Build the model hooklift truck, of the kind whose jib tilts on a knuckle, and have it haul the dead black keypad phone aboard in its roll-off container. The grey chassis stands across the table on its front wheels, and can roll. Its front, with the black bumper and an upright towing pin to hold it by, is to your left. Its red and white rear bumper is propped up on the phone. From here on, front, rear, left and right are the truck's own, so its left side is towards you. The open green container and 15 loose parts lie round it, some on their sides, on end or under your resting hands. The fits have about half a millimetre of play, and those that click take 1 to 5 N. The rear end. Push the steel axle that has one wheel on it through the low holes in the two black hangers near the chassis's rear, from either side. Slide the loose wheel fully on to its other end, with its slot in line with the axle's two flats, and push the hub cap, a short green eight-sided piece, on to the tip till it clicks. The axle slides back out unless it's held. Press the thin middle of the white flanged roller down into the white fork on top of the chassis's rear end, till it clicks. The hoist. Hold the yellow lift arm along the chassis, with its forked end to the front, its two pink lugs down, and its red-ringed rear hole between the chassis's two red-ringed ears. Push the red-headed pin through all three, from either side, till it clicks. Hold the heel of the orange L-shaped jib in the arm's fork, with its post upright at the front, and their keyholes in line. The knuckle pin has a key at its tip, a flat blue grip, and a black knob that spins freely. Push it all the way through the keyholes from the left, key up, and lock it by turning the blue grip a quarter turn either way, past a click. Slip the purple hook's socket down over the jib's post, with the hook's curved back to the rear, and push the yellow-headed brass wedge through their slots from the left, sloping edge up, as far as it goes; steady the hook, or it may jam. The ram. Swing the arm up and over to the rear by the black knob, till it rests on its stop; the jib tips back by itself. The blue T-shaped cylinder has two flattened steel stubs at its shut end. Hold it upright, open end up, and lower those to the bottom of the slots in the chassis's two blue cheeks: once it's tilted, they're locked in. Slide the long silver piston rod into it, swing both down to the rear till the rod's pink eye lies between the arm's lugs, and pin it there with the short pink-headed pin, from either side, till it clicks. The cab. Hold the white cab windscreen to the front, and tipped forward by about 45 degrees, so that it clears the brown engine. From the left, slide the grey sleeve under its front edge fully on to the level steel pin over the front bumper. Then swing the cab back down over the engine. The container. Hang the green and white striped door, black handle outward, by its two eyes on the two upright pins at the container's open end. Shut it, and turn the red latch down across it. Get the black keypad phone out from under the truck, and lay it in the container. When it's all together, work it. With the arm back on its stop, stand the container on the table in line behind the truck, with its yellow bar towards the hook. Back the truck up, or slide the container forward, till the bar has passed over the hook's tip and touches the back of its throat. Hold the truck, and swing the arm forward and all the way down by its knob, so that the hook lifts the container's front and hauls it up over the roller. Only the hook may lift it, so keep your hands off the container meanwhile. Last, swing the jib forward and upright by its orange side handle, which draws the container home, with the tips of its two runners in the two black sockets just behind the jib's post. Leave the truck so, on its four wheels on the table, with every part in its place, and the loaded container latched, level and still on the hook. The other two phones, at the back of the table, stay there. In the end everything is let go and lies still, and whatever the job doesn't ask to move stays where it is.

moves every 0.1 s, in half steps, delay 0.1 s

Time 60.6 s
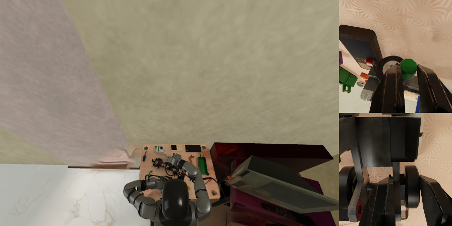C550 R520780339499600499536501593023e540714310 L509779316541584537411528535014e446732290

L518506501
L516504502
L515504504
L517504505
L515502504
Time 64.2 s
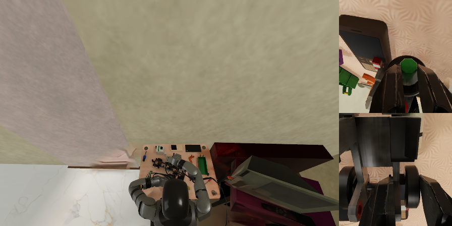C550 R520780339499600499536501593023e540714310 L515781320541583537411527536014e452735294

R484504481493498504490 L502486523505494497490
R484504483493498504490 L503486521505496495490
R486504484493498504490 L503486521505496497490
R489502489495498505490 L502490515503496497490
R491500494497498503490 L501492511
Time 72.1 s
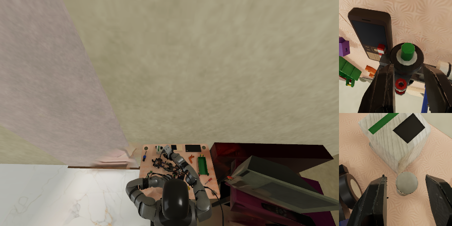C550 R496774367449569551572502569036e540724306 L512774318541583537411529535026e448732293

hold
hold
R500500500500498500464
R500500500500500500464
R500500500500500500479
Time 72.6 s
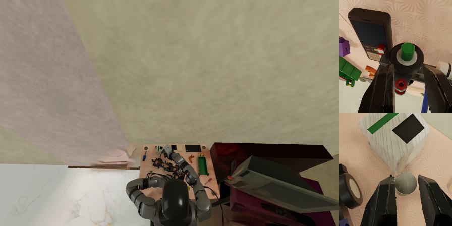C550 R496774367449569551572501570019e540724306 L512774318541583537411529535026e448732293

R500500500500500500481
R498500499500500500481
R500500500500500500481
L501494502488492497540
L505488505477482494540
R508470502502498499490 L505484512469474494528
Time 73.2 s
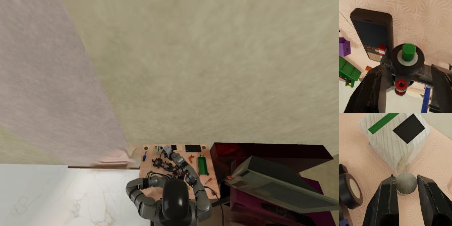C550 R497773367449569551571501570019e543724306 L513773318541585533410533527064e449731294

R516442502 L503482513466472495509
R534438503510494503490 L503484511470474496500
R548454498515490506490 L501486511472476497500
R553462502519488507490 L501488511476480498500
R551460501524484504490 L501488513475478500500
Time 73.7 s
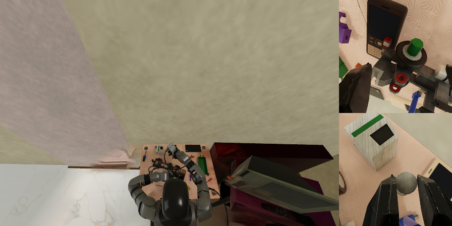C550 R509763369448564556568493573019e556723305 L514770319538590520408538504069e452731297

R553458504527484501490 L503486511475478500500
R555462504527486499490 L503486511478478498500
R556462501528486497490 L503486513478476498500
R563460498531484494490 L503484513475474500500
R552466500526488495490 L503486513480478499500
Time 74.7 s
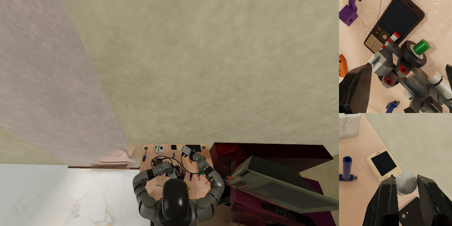C550 R532752368443549565550458576019e579720294 L516765322537593500413534465069e458729302

R564474478528488472490 L505484514469468500500
R554474475529486470490 L506486510465466499500
R547478473527486468490e533484461 L505482514468466497500
R545482473526488466490e529484462 L505476518468466497500e510474515
R540482474524490465490 L504476518470466496500e508470517
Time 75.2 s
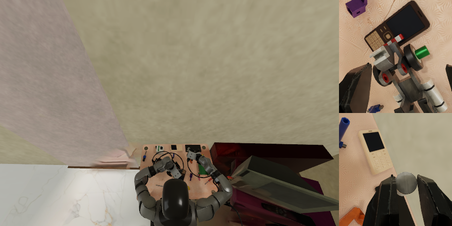C550 R544749361448551569529435570019e586716287 L518761324539591486424523439069e460726305

R540478476524490463490 L505480514468468497500
R534486474521492462490 L505484512468470497500
R533492471519492462490 L506476516470470496500
R529498470517494459490 L512458526483478495500
R531500471515494459490 L518446534490486497500e521450522
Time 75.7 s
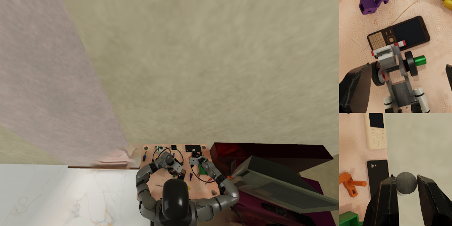C550 R551747354458555572499420560019e591709280 L520756326544586475439508421069e463721308

R526498472515494459490 L513460528498494499500e514452518
R526500472514496456490 L503484513
R522502471514498456490 L497500503
R522502473511498458490 L498494508
R517504474511498458490 L498494508
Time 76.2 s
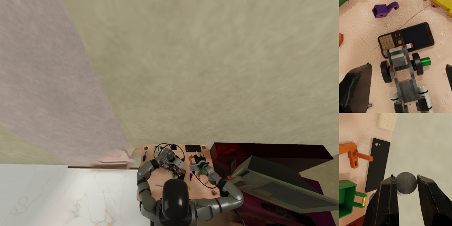C550 R553747347469559575473419552019e592706277 L521753328544586474440507420069e465717310

R511506474512498456490 L500494508e495478503
R489512472515498467490 L500494506e495476503
R469516469518496478490
R457520468520494489490
R459522468518494495490
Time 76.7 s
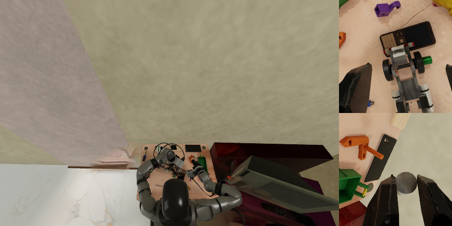C550 R547752340477558579454423543019e591711278 L521752329545586475441507420069e465714311

R456522470519494497490
R457522468519494499490e479572492
R452524464521494499490e475576487 Le498482501
R453524467521494497490 Le496482501
R468512479517496498490
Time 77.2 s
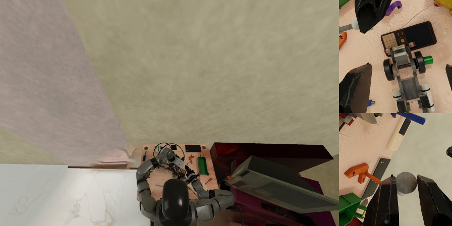C550 R533758332470546584452417529019e586727278 L521752329545586476441508420069e464713311

R477516479513498497490
R475520477511498499490
R469522475511496499490
R479518478509498498490
R486518484506500500490
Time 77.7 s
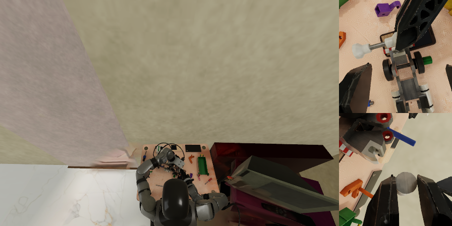C550 R526761328468540586451415521019e580735277 L521752329545586475441507420069e464712311

R492518485
R495518488 Le498486501
R495516488 Le498486501
R495516488
R495516488
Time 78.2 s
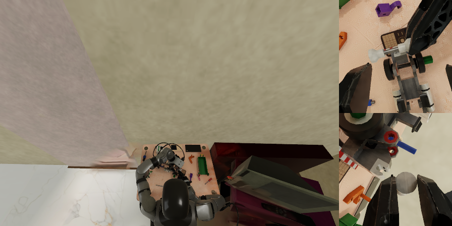C550 R524764326468539586451415520019e578738276 L521752329545586475441508420069e464710311

R495516488
R498512491
R502506492
R502504492
R502504492
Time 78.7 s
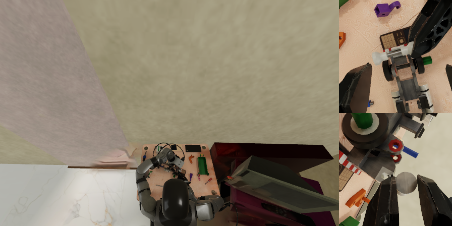C550 R523766326468539587451415520019e577739275 L521752329545586475441507420069e464711311

R502504492
R502504492
R502502494
R501502496
hold
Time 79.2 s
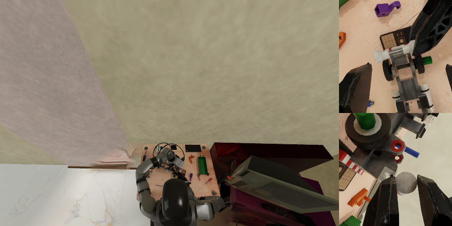C550 R523766325468539587451415520019e577740275 L521752329545586475441508420069e464710311

hold
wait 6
R500502500497500489490
R500504500491500479490
R498504499489498470490
R499504498489498470490
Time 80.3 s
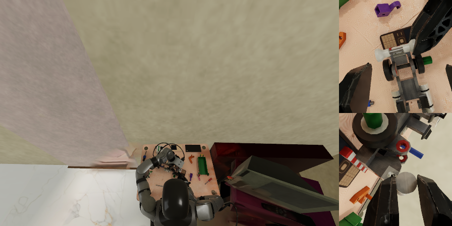C550 R524767325474547584441423525019e576740277 L521752329545586475441508420069e464710311

R497504497489498470490
R499504498489500470490
R500500500493500481490
R499498502498500491490
hold
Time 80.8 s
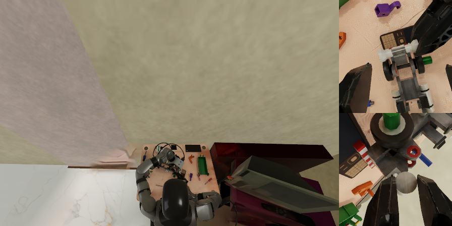C550 R523768324481555581430434529019e574739280 L521752329545586475441508420069e464710311

R501496504
R501498504
R501498504
hold
hold
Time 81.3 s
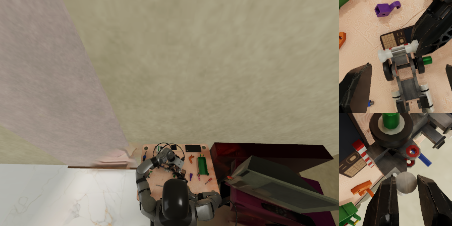C550 R523768325481555581430434528019e574739280 L521752329545586475441508420069e464710311

hold
hold
hold
R502500499
R502500499498502501490
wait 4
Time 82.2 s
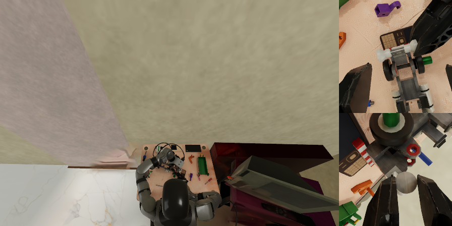C550 R523768325482555581430434529019e574739280 L521752329545586475441508420069e464710311

R500502500499500502490
R500504500
R500504500
R502508499
R502508499
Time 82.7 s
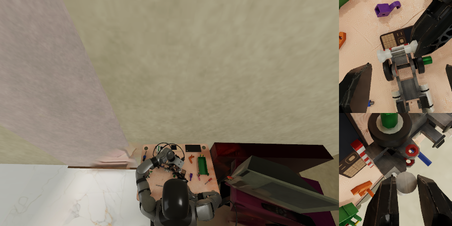C550 R523768325481555581431434529019e574739280 L521752329545586475441508420069e464710311

R501510498
R501510498
R501512498
R501514498
R501518498
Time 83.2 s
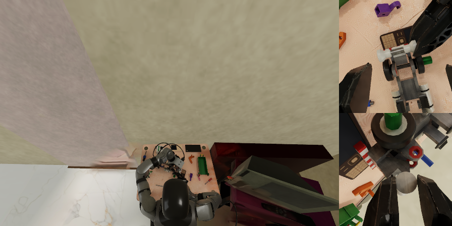C550 R524769325481554582431433528019e574740280 L521752329545586475441508420069e464710311

R502524494
R503528490492500498490
R503526488491500495490e497500505
R504530485488500492490e498498508
R507536481486500490490
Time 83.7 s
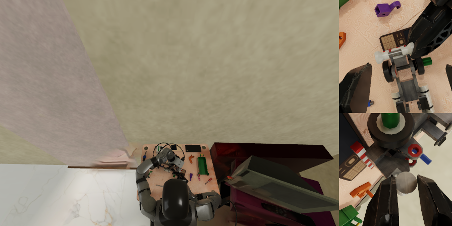C550 R523769326480551584433430526020e574740280 L521752329545586475441508420069e464710311

R510538480486500490490
R509536482486500490490
R509536482486500490490
R507530483488500491490
R506524487489500493490
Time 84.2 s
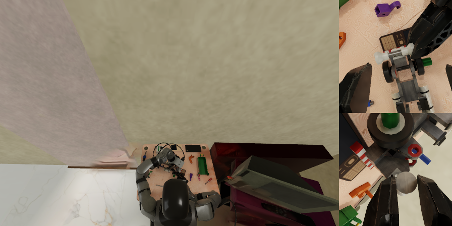C550 R523769326479550584434430526019e573740281 L521752329545586475441508420069e464710311

R503520488491500494490
R503514490491498494490
R503516490491498494490
R501516488491498494490
R501516488493500496490
R503516488493500496490
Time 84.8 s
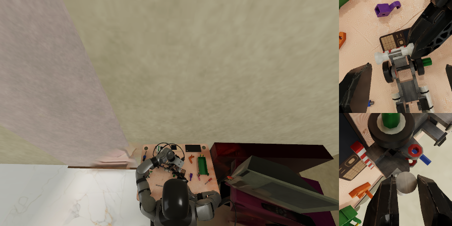C550 R523769326480551583433430527019e573740281 L521752329545586475441508420069e464710311

R503518488493500496490
R501518488493498494490
R501516490493500496490
R503516490493500496490
R503512490493502494490
R501510490493506494490
R500508492493508494490
R502506492496508493490
R502508492497504495490
R502508492
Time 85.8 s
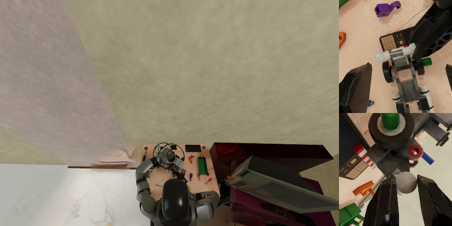C550 R523770325485554583433433532019e572741281 L521752329545586475441508420069e464710311

R500506494
R500504494
R500504494
R500504494
R500504494
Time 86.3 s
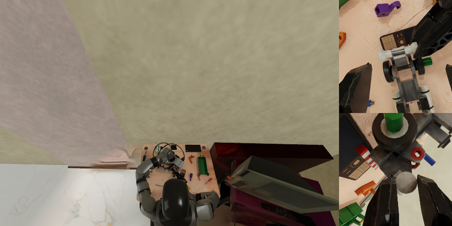C550 R523770325485554583433433531019e571741280 L521752329545586475441508420069e464710311

R500504494
R502504494
R501504496
R499504496
R501504498
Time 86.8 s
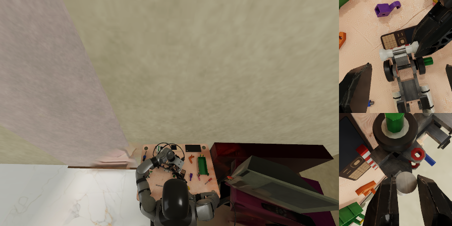C550 R523770325485554583432433531019e571741280 L521752329545586475441508420069e464710311

hold
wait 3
R502504499498500499490
R503510495496500499490
R503512495
R503514495
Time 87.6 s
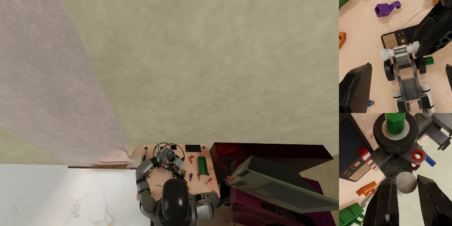C550 R523770324484554583433433531019e571742280 L521752329545586475441508420069e464710311

R503516495495500497490
R503518495493502496490
R504520493493502496490
R508522494493502496490
R510522494491502494490
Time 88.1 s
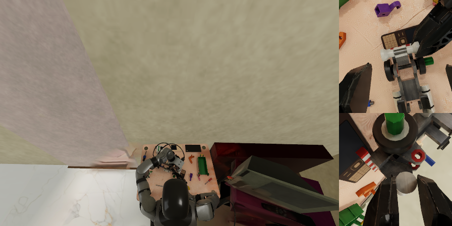C550 R522770324484552584434431530019e571742279 L521752329545586475441508420069e464710311

R508522492491502494490
R505514495493502494490
R504508499497500495490
R504508499
R504508499
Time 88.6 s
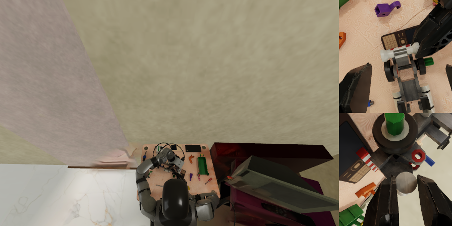C550 R522770325484552584434431530019e571742279 L521752329545586475441508420069e464710311

R503508497
R503508497
R502508499
R502508499
R503508497
R503508497
R503508497497498497490
R503508495496494499490
R503510495496494499490
R503506495498494501490
R502506499
R503510497496498499490
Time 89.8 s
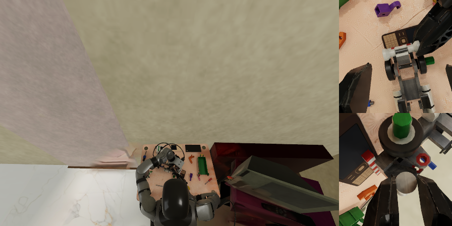C550 R523772324481553582433431529019e572741279 L521752329545586475441508420069e464710311

R505512497
R505516495
R505516495495500495490
R505514495495500495490e500498508
R504506499497500495490
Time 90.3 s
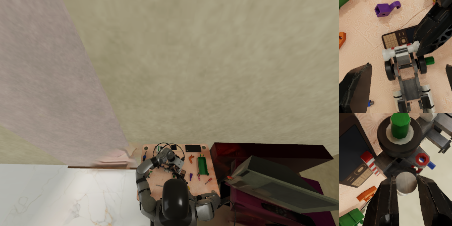C550 R523772324480553583434430528019e572741279 L521752329545586475441508420069e464710311

R501498502501498498490
R501500502
hold
hold
hold
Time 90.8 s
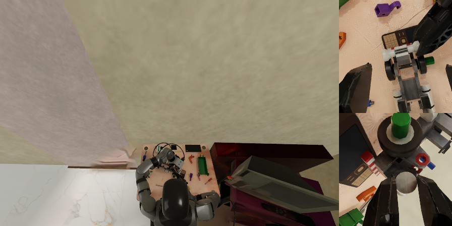C550 R523772324480553583434430528019e572741280 L521752329545586475441508420069e464710311

hold
R501500498499500502490
hold
hold
R500502500498500499514
R502502501498500499513
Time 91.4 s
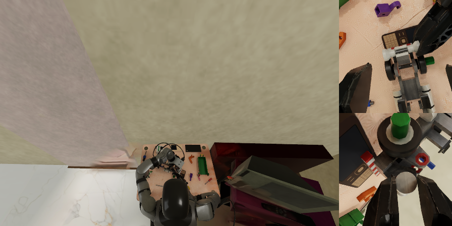C550 R523772324480553582434430528021e572741280 L521752329545586475441508420069e464710311

R500500500501500498511
R497494503
R499492504
R497492505
R499494504
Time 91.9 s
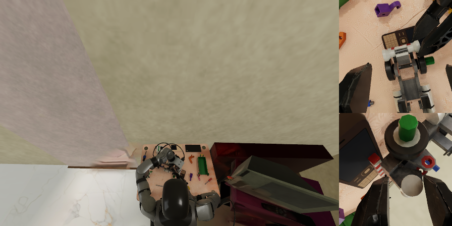C550 R523773323480554582434432530032e573740280 L521752329545586475441508420069e464710311

R499496504
R499496504
R507486489495492505500
R513474476488486507500
R514466477474480514513
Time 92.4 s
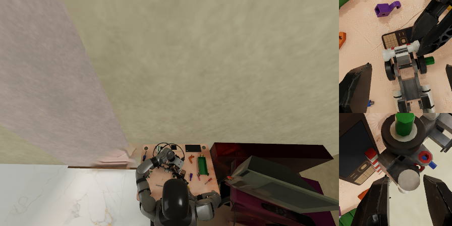C550 R525770323477555581433431528032e576737281 L521752329545586475441508420069e464710311

R509462484468480520513
R505472491467486522508
R498486493470490521500
R498492501472494519500
R503492503473496517500
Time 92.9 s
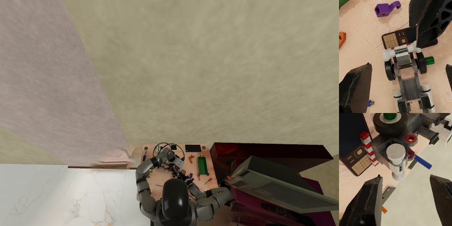C550 R528764323461565565440429535044e586722283 L521752329545586475441508420069e464710311

R502492501473498517500
R501492502474498518500
R501492502471496521500
R505492503469496523500
R508492502465498524500
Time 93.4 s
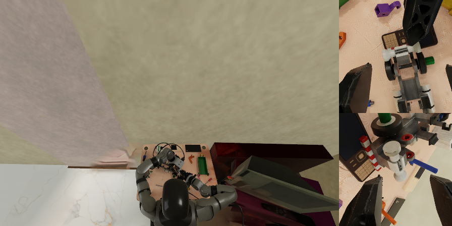C550 R529763323452571552447429547044e590713282 L521752329545586475441508420069e464710311

R506490500463498523500
R507492496459498522500
R509492496459500522500
R510496492459500522500
R512496493459502520500
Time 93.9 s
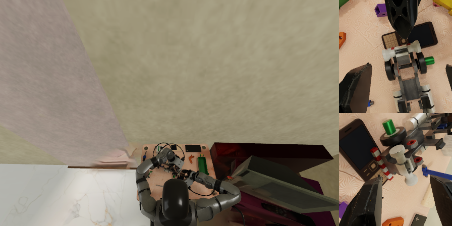C550 R531763321440575529454439565044e591707281 L521752329545586475441508420069e464710311

R513498489460502518500
R513498489460502518500
R510500484458502518500
R511504482458502516500
R512508478457502513500
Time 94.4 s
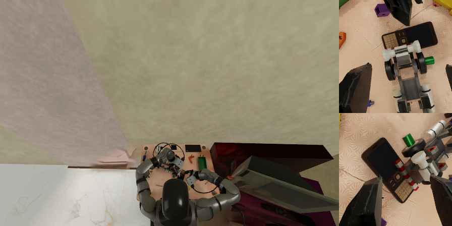C550 R534766315432574501458460581044e590709282 L521752329545586475441508420069e464710311

R513510475457502513500
R514512471458504511500e496530501
R512514470458504509500e494532498
R511512476464504509500
R509508484471504507500
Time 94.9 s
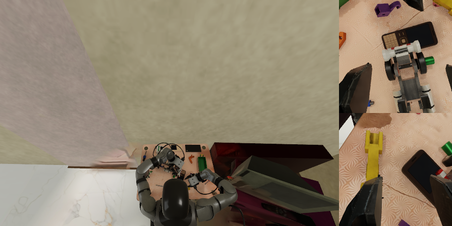C550 R537772306429567477457486589044e589715283 L521752329545586475441508420069e464710311

R509510484476504506500
R505504491484504504500
R503502495489504503500
R503500497491506504500
R503502497491506504500
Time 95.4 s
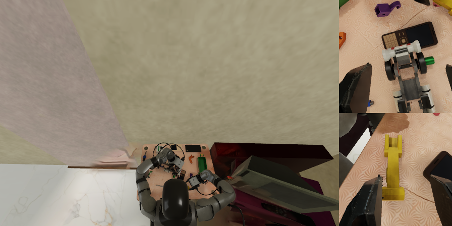C550 R538775301429563468456496590044e588718283 L521752329545586475441508420069e464710311

R501502498493506504500
R501502498493504504500
R501502496493504504500
R502500501493506502500
R501496504497506503500
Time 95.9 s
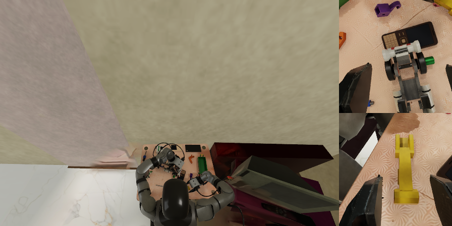C550 R538777299430562464455500589044e588719283 L521752329545586475441508420069e464710311

R500494508499506504500
R499494510499506504500
R499492512499506502500
R499492512499508502500
R499492512499508502500
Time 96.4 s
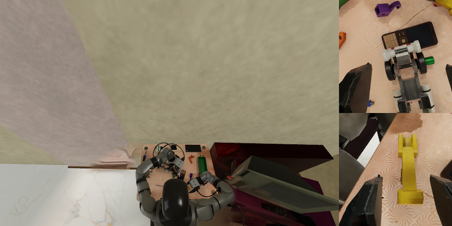C550 R538777299429561464456501590044e588719283 L521752329545586475441508420069e464710311

R499492510
R500496506
R500496506
R499498504
hold
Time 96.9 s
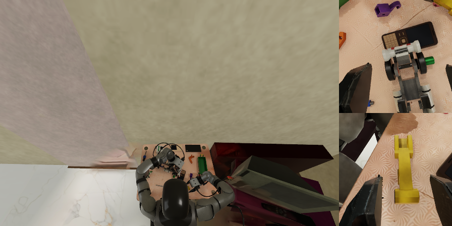C550 R538776300428560466458501591044e588719283 L521752329545586475441508420069e464710311

hold
hold
R489512495500500500485
R478520490500498500485
R473526484501498498491
R478526482
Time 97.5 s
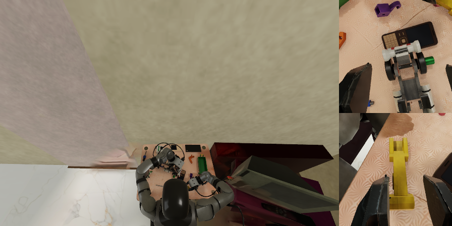C550 R534779299427561467459500591030e587721283 L521752329545586475441508420069e464710311

R484522483
R485518486
R488516484
R488516484
R488516484
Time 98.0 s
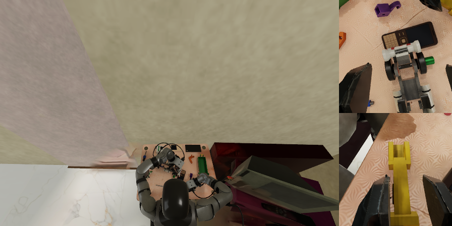C550 R532781298428561468459500591030e586723284 L521752329545586475441508420069e464710311

R487516486
R491514487
R495510488
R499508489
R501506490
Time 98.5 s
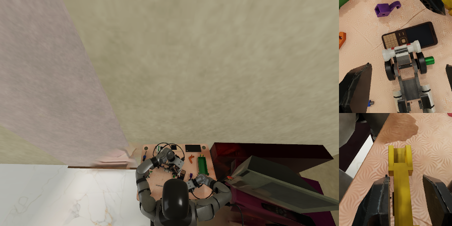C550 R530783297428561468459500591030e585724284 L521752329545586475441508420069e464710311

R500506492
R498506491
R500504494
R501502496
hold
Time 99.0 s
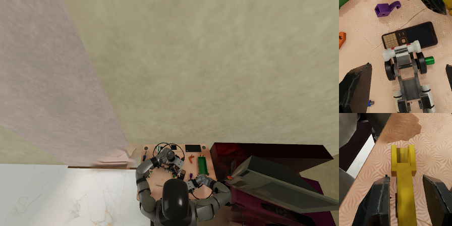C550 R530783296428561467458500591030e585724284 L521752329545586475441508420069e463710311

hold
hold
R500500500500500500470 L479494503505486497500
R500500500500500500470 L457486505512472495500
R500500500500500500484 L449480499512466493500
R500500500500500500487 L456476492513468491500
